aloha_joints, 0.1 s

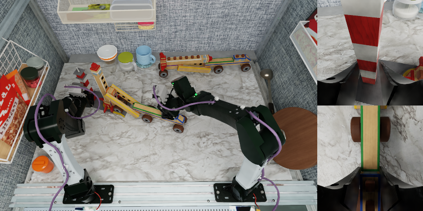R joints 34 103 69 -16 -25 -26, 335 -8 82, 25 68 -69, 94 -35 -1, 32. L joints 15 117 37 76 23 2, 472 372 69, 99 -13 -6, -13 -99 -1, 33. Camera -117 3 859, 54 1 -84, -1 -100 -2
[0.268, 2.040, 0.649, 1.321, 0.404, 0.033, 0.39, 0.597, 1.802, 1.201, -0.272, -0.444, -0.451, 0.38]

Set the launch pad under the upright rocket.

[0.270, 2.044, 0.649, 1.331, 0.407, 0.028, 0.59, 0.592, 1.804, 1.200, -0.273, -0.442, -0.449, 0.59]
